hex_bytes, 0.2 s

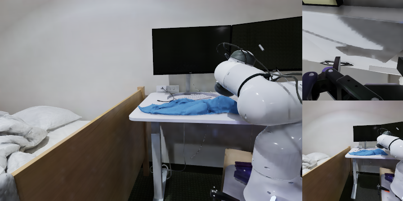R 918 279 1011, 80 58 -16, 9 15 99, 88. Camera 300, -1 24 97, 100 5 0

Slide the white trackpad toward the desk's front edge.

8657ED793800800800000
